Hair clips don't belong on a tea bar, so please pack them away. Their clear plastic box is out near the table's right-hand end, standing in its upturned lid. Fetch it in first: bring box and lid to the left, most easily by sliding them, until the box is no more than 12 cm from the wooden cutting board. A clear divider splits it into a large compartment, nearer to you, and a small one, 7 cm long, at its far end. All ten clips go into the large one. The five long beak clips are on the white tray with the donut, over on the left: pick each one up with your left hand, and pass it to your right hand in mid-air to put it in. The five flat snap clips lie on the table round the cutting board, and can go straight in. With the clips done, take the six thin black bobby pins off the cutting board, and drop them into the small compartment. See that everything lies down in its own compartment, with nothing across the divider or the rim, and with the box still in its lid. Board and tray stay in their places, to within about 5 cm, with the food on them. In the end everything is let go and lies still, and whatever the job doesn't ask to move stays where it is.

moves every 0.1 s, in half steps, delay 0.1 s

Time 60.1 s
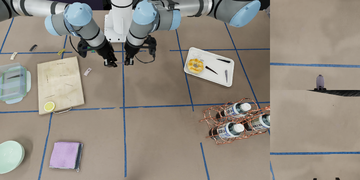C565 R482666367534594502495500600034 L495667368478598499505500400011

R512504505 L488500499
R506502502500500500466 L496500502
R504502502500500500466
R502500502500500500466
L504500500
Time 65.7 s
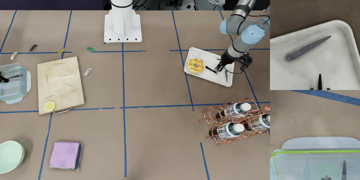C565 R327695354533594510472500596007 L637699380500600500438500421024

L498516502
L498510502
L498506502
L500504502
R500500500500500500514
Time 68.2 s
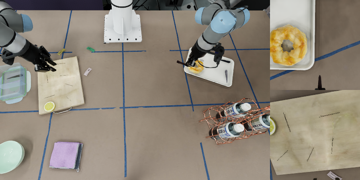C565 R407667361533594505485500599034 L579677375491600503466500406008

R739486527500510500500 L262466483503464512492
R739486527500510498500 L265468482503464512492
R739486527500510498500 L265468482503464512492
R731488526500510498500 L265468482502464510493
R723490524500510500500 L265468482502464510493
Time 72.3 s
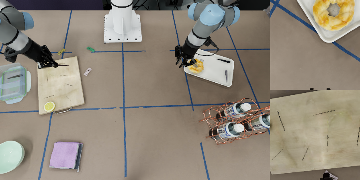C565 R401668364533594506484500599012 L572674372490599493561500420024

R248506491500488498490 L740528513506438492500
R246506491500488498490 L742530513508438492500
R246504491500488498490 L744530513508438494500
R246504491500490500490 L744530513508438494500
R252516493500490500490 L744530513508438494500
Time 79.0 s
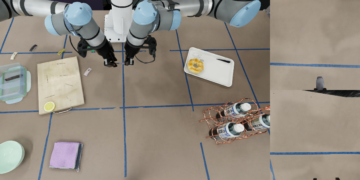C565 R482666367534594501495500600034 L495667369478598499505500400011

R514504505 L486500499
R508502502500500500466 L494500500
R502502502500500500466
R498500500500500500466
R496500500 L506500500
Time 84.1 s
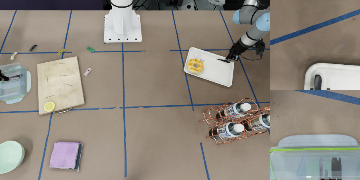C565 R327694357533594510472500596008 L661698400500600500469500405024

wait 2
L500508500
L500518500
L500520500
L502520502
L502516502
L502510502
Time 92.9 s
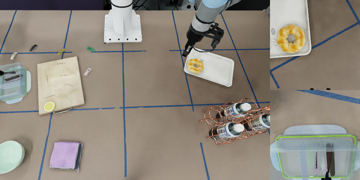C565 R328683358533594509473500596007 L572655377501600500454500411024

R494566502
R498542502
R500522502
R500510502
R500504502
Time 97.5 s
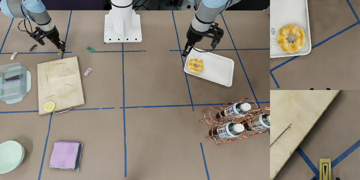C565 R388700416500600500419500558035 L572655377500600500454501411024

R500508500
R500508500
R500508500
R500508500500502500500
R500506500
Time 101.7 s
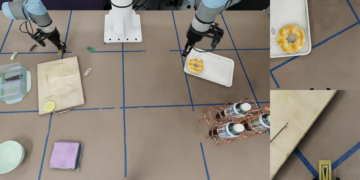C565 R388702416500600500419500559035 L572655377500600500454501411024

hold
hold
R502502500
R504504500
R504504500
R504504500
R504502500
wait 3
R500502500500500500465
R498500500500500500465
R498500500500500500465
hold
R500474500500500500473
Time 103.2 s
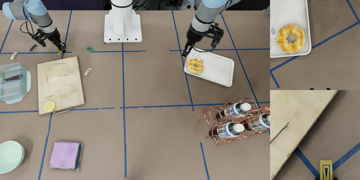C565 R389703416500600500419500559024 L572655377500600500454501411024

R500446500500500500481
R479406481500490500481
R458374462500482500481
R417382424500462500490
R383400393500446500490
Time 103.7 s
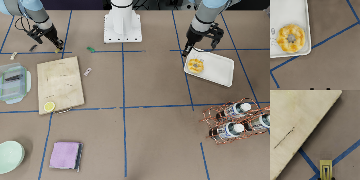C565 R386693414500600500417500556020 L572655377500600500454501411024

R356422369500432500490
R338436355500424500490
R329448346500418500490
R323454344500416500490
R323462342500416500490
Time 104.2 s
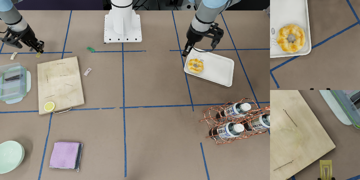C565 R366682395500600500403500524020 L572655377500600500454501411024

R323468340500418498490
R338496355500424498490
R354520367500430498490
R392558403500450498490
R425588433500466500490
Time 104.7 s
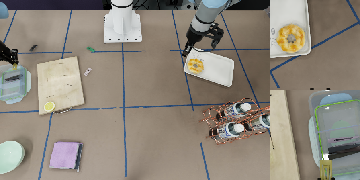C565 R340680372500600500401500483020 L572655377500600500454501411024

R458592460500482500490
R477590479500490500490
R490564490
R496542496
R500522498
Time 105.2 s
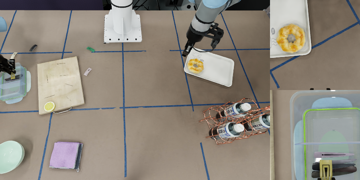C565 R333692366500600500404500472020 L572655377500600500454501411024

R500512498
R500506500
hold
hold
hold
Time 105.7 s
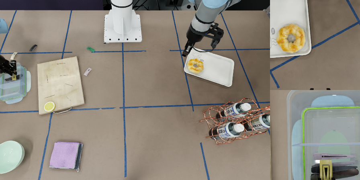C565 R333694366500600500404500472020 L572655377500600500454501411024

hold
hold
R502498500500500500515
R502498498500500500515
R502474498500500500515
R500450498500500500515
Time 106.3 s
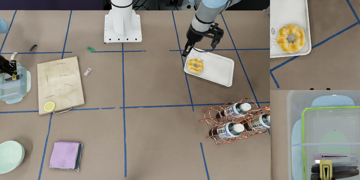C565 R333694366500600500404500472020 L572655377500600500454501411024

R491410516500504500516
R480380535500510500500
R458400584500526500500
R440428627500540500500
R425480661500550500500
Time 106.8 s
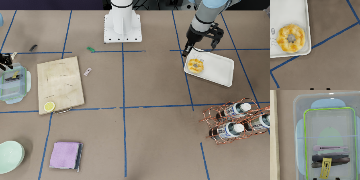C565 R331682370500600500403500476035 L572655377500600500454501411024

R418520681500554500500
R418554679500554500500
R420576673500552500500
R432590641500544500500
R445598612500534500500
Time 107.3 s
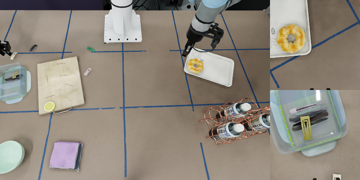C565 R320686395500600500400500503035 L572655377500600500454501411024

R463590574500522500500
R476580545500514500500
R485556525500506500500
R491536512
R498520506
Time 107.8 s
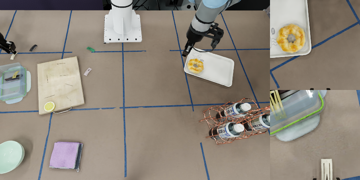C565 R315698406500600500401500514035 L572655377500600500454501411024

R498510502
R500504502
R500502500
hold
hold
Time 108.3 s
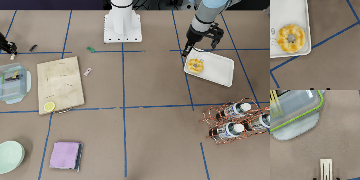C565 R314700407500600500401500514035 L572655377500600500454501411024

hold
R500506500
R500514500
R500516500
R500516500
R500512500
R500508500
hold
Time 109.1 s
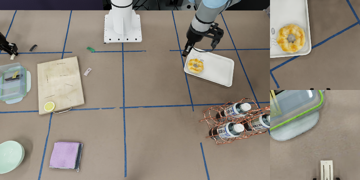C565 R314702407500600500401500514035 L572655377500600500454501411024

hold
hold
hold
R500498500500500500465
R500498500500500500465
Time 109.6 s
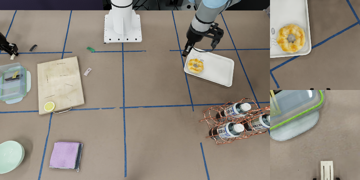C565 R314703407500600500401500514035 L572655377500600500454501411024

R500498500500500500465
hold
R500472500500500500472
R498446500500500500480
R503402476500494500480
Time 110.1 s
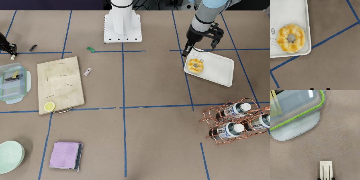C565 R315702406500600500401500514020 L572655377500600500454500411024

R508368454500488500480
R520366403500472500490
R532374359500460500490
R542400322500450500490
R551422294500442498490
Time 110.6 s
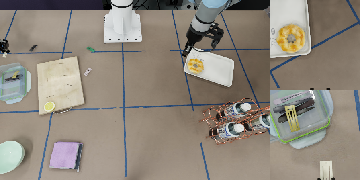C565 R317685396499600500400499504020 L572655377500600500454500411024

R549462300500444498490
R544498312500446498490
R532546359500460498490
R520582401500474500490
R513592441500486500490
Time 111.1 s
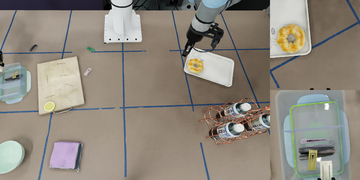C565 R324681369500600500403500477020 L572655377500600500454500411024

R507590468500492500490
R505566484
R502544494
R502526498
R500514500
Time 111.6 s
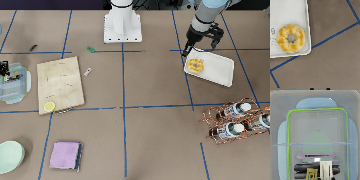C565 R325692363500600500404500472020 L572655377500600500454500411024

R500508500
R500504500
hold
hold
hold
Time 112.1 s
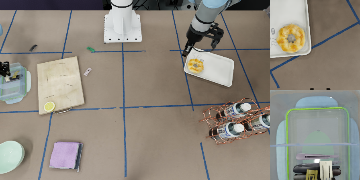C565 R325694363500600500404500472020 L572655377500600500454500411024

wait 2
R500500500500500500515
R500500500500500500515
R500474500500500500515
R500450500500500500515
R505410520500506500516
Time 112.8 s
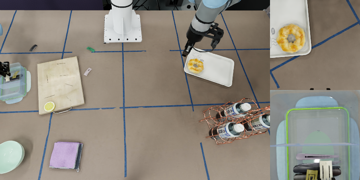C565 R325693363500600500404500472026 L572655377500600500454501411024

R508380540500512500500
R524398593500530500500
R536426640500548500500
R546468678500560500500
R553502701500568500500
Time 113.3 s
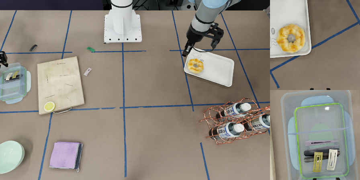C565 R327680373500600500402500483035 L572655377500600500454501411024

R555528709498570500500
R555546711498570500500
R553558703498570500500
R551564696500568498500
R545572662500556498500
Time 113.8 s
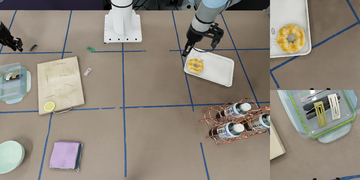C565 R336685403499600500402499518035 L572655377500600500454501411024

R536582632500546498500
R524578589500530498500
R512576557500518498500
R505554530500510498500
R505536516
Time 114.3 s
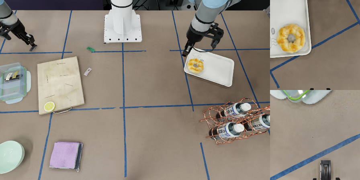C565 R340697422500600500408500539035 L572655377500600500454501411024

R504520508
R502510504
R502504502
hold
hold
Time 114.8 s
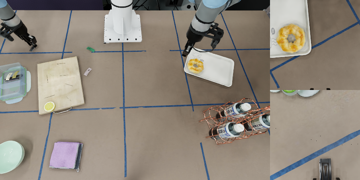C565 R341700423500600500409500541035 L572655377500600500454501411024

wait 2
R500508500500498500500
R500514500
R498516500
R498516500
R498512500
R500506500
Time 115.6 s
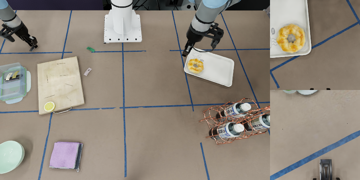C565 R341702423500600500408500540035 L572655377500600500454501411024

R500504498
hold
hold
hold
R498500498500498502465
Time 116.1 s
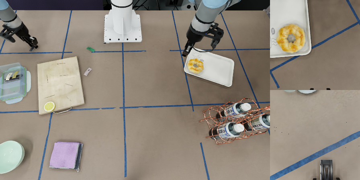C565 R341703423501600500408501540035 L572655377500600500454501411024

R498498500500498502465
R500498500500498502465
hold
R502472500500500500472
R500448500500500500480
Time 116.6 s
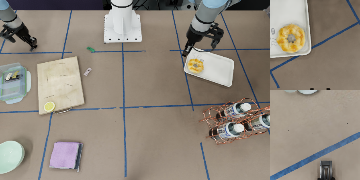C565 R341703423500600500408500539020 L572655377500600500454501411024

R493408476500494500480
R486376453500486500480
R474378401500468500490
R466390356500450500490
R458410322500438500490
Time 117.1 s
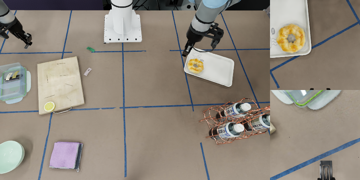C565 R340690417499600500406499533020 L572655377500600500454501411024

R457426298500428498490
R456440284500426496490
R452452274500424496490
R453480286500428498490
R457506302500432498490
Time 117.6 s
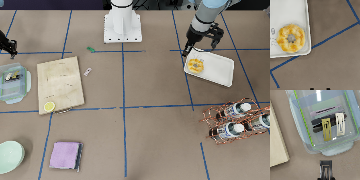C565 R333680388499600500400499498020 L572655377500600500454501411024

R466546352500450498490
R477580397500468500490
R487588439500482500490
R494586466500490500490
R497564484
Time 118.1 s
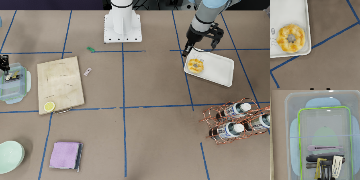C565 R329686367500600500403500474020 L572655377500600500454501411024

R498542494
R500524498
R500514500
R500508500
R500506500
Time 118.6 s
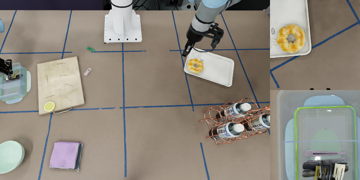C565 R328692365500600500404500472020 L572655377500600500454501411024

hold
hold
hold
hold
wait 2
R500498500500500500515
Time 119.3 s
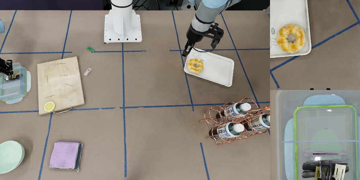C565 R328693365500600500404500472020 L572655377500600500454501411024

R500498500500500500515
R500474500500500500515
R500448500500500500515
R526412503500506500516
R550384508500512500500
